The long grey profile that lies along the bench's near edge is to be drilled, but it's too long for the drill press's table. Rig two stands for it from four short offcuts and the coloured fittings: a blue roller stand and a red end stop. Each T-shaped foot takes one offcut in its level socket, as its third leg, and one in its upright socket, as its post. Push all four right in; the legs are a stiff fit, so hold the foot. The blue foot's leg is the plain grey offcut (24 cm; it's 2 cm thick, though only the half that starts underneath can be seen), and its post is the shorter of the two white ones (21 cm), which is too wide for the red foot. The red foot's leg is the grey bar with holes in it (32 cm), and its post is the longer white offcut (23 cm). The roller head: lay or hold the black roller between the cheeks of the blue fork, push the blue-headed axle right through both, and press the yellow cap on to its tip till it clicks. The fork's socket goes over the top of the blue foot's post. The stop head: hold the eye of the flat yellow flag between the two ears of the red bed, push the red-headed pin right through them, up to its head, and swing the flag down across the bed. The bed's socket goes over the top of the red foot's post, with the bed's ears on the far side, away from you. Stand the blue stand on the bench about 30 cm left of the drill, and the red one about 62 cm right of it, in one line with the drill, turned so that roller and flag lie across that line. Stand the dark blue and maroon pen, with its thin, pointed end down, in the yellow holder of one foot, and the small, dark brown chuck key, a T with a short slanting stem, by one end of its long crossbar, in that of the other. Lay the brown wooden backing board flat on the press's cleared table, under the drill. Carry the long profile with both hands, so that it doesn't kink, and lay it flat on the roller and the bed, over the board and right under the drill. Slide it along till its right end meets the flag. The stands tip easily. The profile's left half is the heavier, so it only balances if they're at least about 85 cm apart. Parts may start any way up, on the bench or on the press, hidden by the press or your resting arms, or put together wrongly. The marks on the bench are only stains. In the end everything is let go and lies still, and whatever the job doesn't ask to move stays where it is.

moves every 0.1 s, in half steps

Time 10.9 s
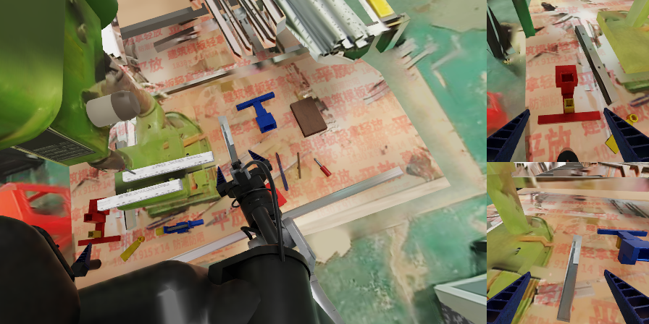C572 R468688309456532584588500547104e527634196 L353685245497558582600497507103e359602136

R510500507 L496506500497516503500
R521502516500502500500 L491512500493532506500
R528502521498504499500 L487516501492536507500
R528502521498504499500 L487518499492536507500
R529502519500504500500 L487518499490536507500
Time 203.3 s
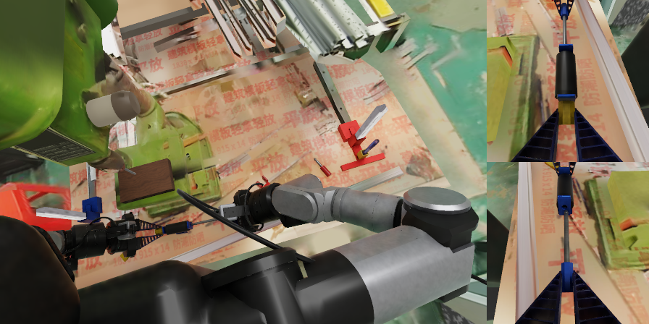C572 R461702265427567487480498598016e556609250 L412702254573566515520501402022e330609206

R477490492 L509496500
R474490490 L513494501
R500500500500500500490 L513494499
R500500500 L513492499
L513492499
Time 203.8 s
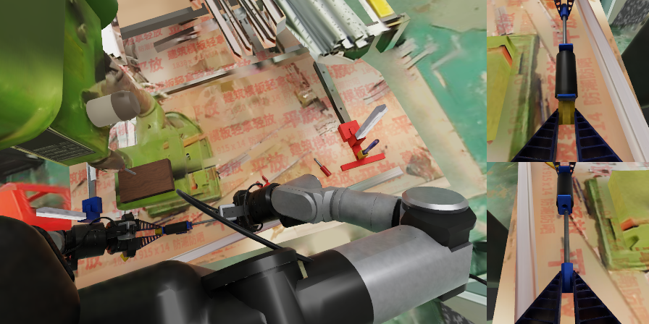C572 R460703265427568487480498598016e556610251 L412702254573566515520500402022e330609206

R494498499 L511494500
R490494498 L511494500
R485490495498500504490 L511494500
R483488494 L511494500
R479486493498500505490 L511494500
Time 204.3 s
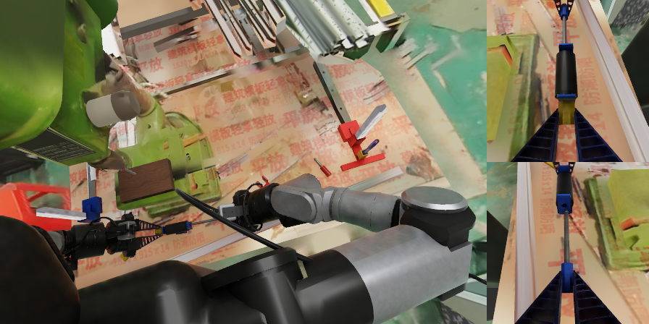C572 R460703265428568487481499598016e556610251 L412702254573567515520500402022e330609206

R475484491499500506490 L511492500
R474484490499500508490 L513492499
R470484489497500507490 L513492499
R467484490498500505490 L515492500
R500500500500500500490 L518490499
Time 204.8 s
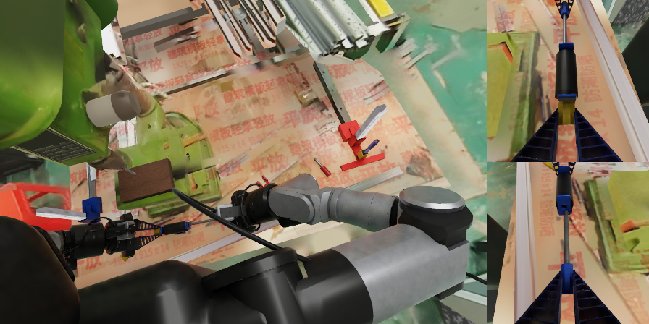C572 R459703265428568487481499598016e556610251 L411703254572567515520501402022e330609205

R500500500 L520490500
R496498498 L520490500
R492496499 L515492500
R488490497 L515492500
R485486495500498504490 L513494499
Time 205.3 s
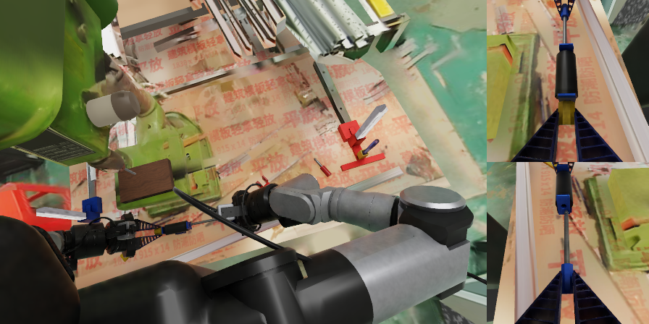C572 R460703265428568487481499598016e556610251 L412702254573567515520501402022e330609205

R483484494501496507490 L513494499
R479484493499498506490 L514492502
R475484491498500505490 L516490503
R474484490499500508490 L516490503
R469484491499498508490 L517490501
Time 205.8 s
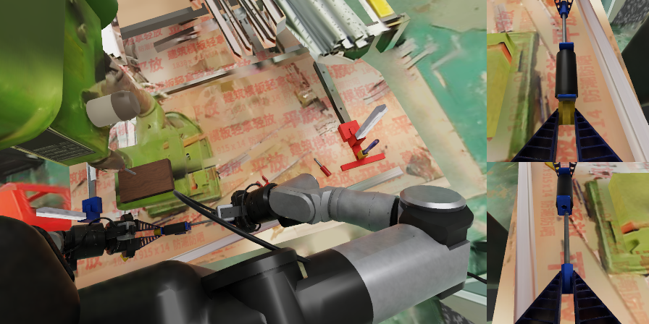C572 R459702265427567487480498598016e556610251 L411703254573567515520500402022e330609205

R466484489498500505490 L519490502
R500500500500500500490 L519490502
R500500500500500500490 L521490503
R496500498 L519490502
R490494498 L513492501
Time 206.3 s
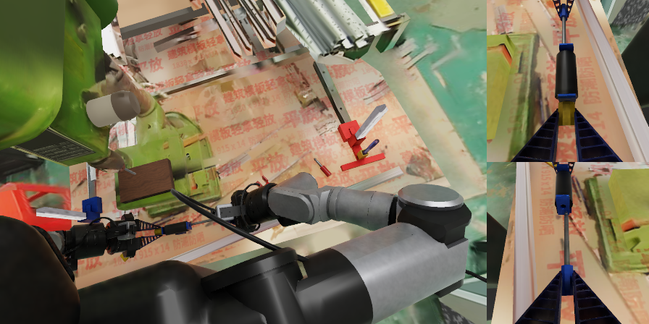C572 R459703265428568487481499598016e555610252 L412702254573567515520500402022e330609206

R490494498 L513492501
R490494498 L513492501
R496494498 L513492501
R503494499 L513492501
R509494500 L513492501
R512496503 L511492500
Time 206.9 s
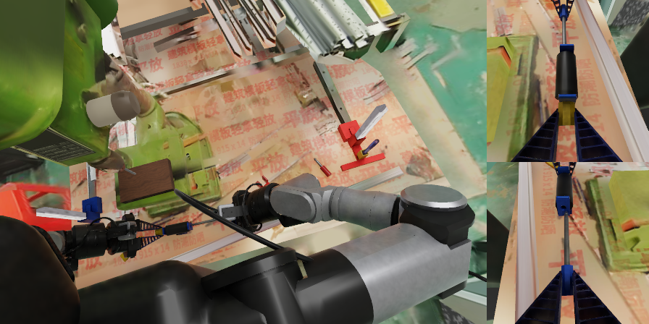C572 R460703265428568486480499598016e556609251 L413702254574566515519500402022e331609206

R513498506 L508494501
R515500505 L504498502
R513500501
R514502502
R516502503
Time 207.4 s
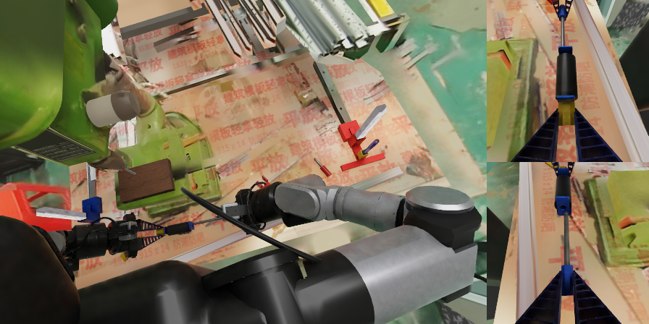C572 R463702265427567486480498598016e557608250 L414701254574565515519500402022e331610206

R514502504
R508502501
R504500500
R504502500
R504502502
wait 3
R500496496
R498494490499502502490
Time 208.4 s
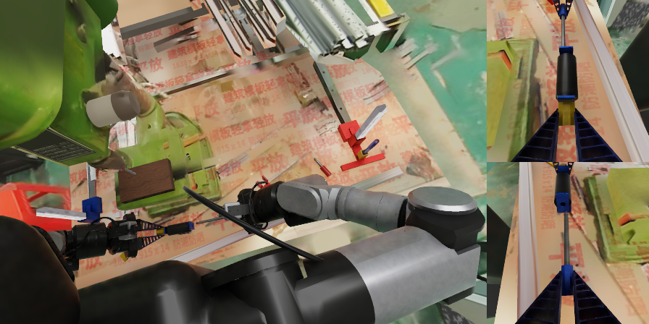C572 R464702266427567487481499598016e557607250 L414701254574565515519500402022e331610206

R495494487500504504490
R497494488
R496496494
hold
hold
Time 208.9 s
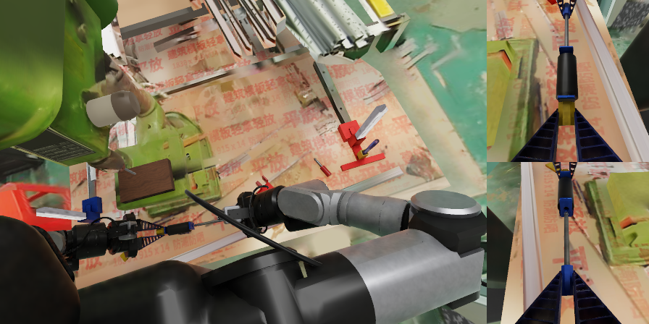C572 R463701263426566488482498598016e558607249 L414701254574565515519500402022e331610206

hold
R498498499
R496498498
R492498499
R488500497
R486498496
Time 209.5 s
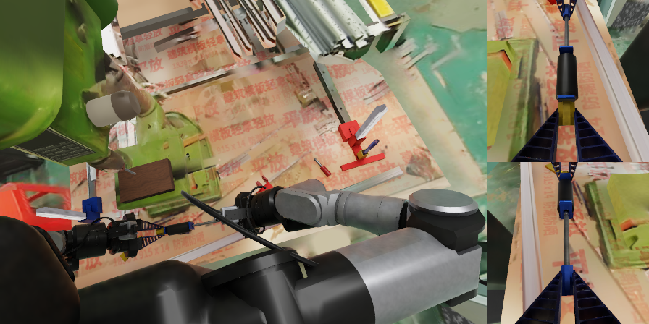C572 R461701263426566488483498598016e558607249 L414701254574565515519500402022e331610206

R486498496
R485500495
R485498495
R488500497
R486500498
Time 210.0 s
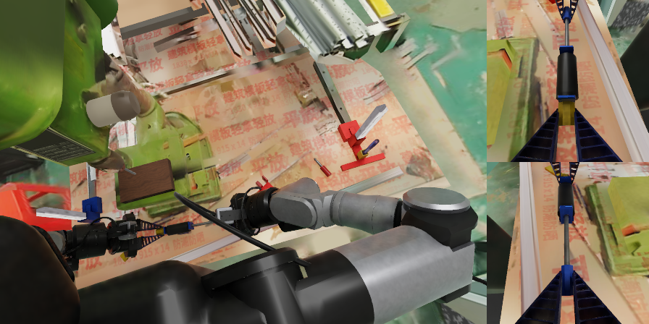C572 R458701263426566488483498598016e557609250 L414701254574566515520500402022e331610206

R488500497
R485496495
R486498496
R486498496
R487500494
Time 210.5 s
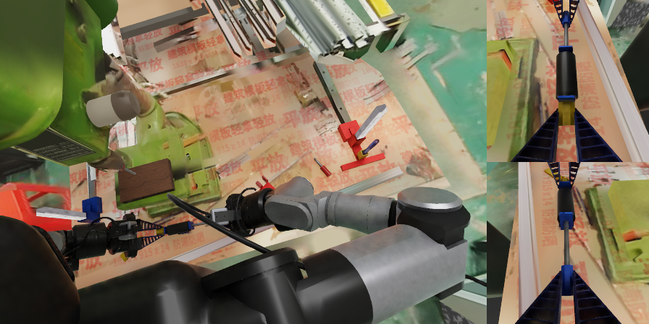C572 R455701262426566488483498598016e555611251 L414701254574565515519500402022e331610206

R485500495
R486498496
R486498496
R486500496
R486498496
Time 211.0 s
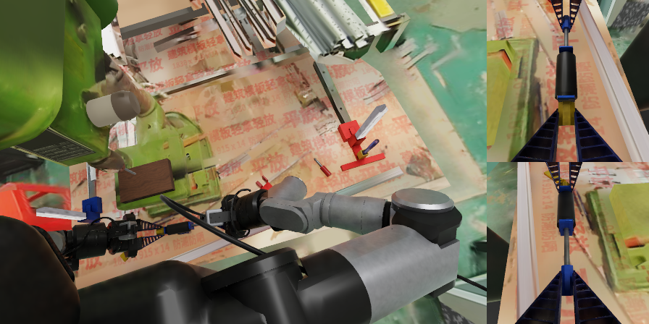C572 R451701261426566488483498598016e554614251 L414701254574565515519500402022e331610206

R488498497
R486498496
R486500496
R486500496
R486498498
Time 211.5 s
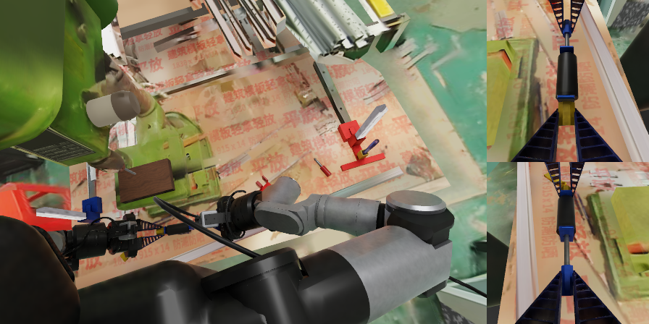C572 R448701261426566488483498598016e553616250 L414701254574565515519500402022e331610206

R487498499
R487498499
R486498498
R487498499
R487498499
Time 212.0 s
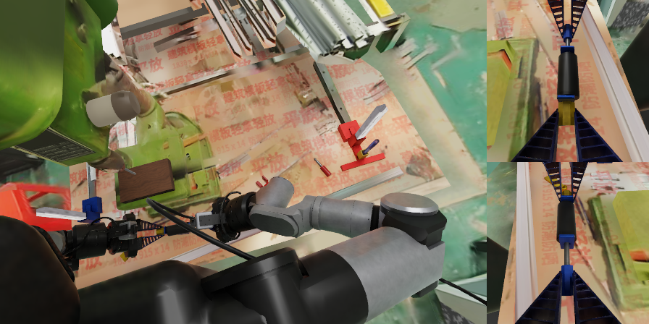C572 R445701260426566488482499598016e551618250 L414701254574565515519500402022e331610206

R487498501
R487498501
R487498501
R486498498
R487498499
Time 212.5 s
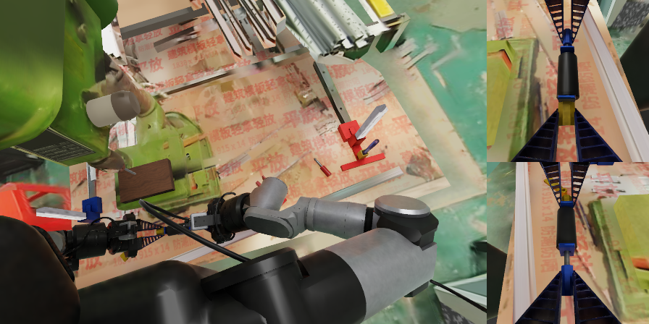C572 R442701259426566488482498598016e549621249 L414701254574565515519500402022e331610206

R487500499
R487500501
R488498501
R492498499
R500500500
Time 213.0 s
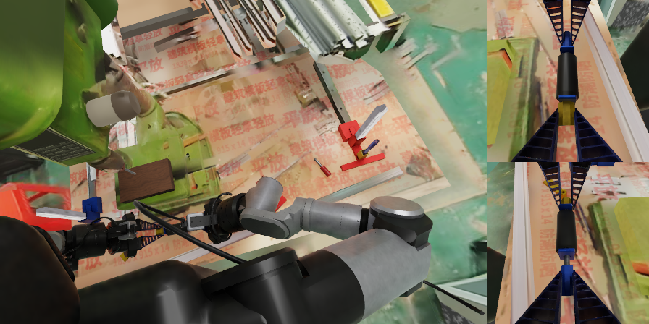C572 R440701259426566488482498598016e548623249 L414701254574566515519500402022e331609206

hold
hold
hold
hold
R498496499 L500496500
R498492499 L500492500
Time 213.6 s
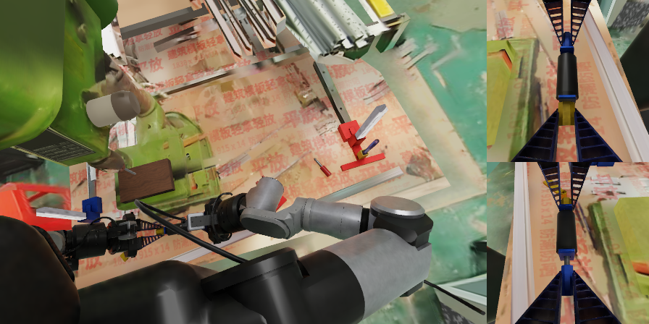C572 R440701259426566488483498598016e548623249 L414701254574565515519500402022e330609206

R498488499 L500488500
R500490500 L497492501
R500492500 L497492501
R500490500 L497490501
R500488500 L497490501
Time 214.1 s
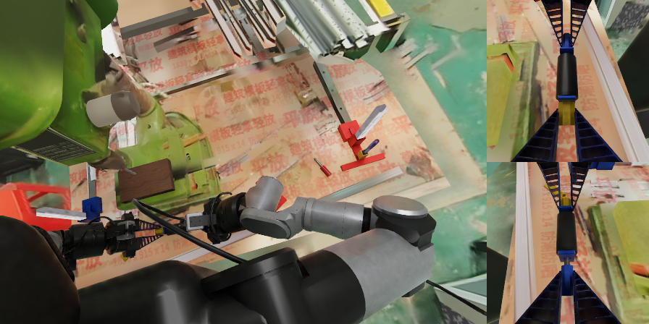C572 R440699259426566488483498598016e549622249 L414698254574565515519500402022e330608206

R500492500 L499494502
R496496500
R491498500
R487496499
R487496499
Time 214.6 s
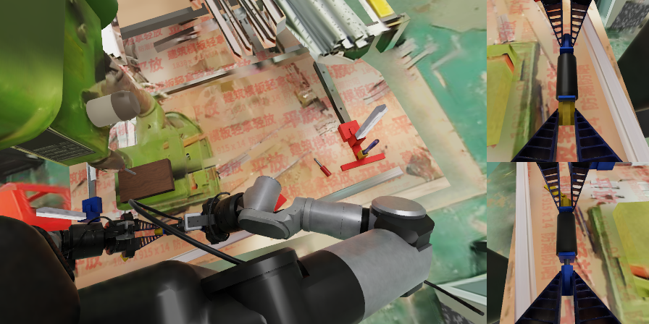C572 R439698259426566488483499598016e548623249 L414698254574566515519500402022e330607206

R487496499
R487496499
R486496498
R488498497
R490498498
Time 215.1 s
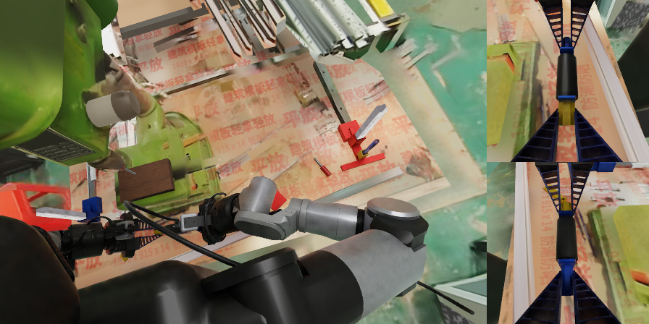C572 R437698259426566488483498598016e547625249 L414698254574566515519500402022e330607206

R488496497
R486496498
R484496497 L504496500
R485494495 L507496499
R483494494 L509494500
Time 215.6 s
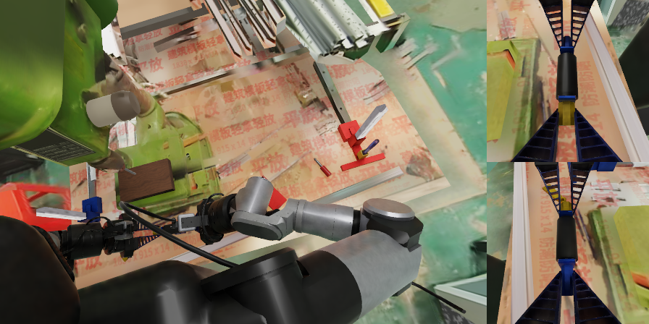C572 R435699259427567488483498598016e545626249 L412699254573567515520500402021e329607206

R481492494 L511494500
R481492494 L513494499
R500500500500500500490 L500500500500500500490
R500500500
hold
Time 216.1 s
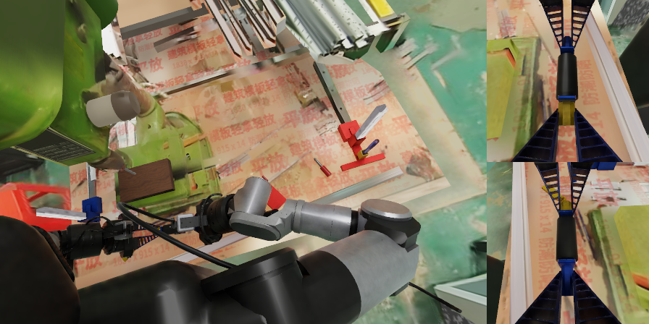C572 R435699259427568488483498598016e545627249 L412699254573567515520500402022e329606206

hold
hold
R508484497500496500490 L513484495500496500490
R520470494500492500490 L525470489500492500490
R525462494500490500490 L531462485501492498490
R525462494500490500490 L531462485501492498490
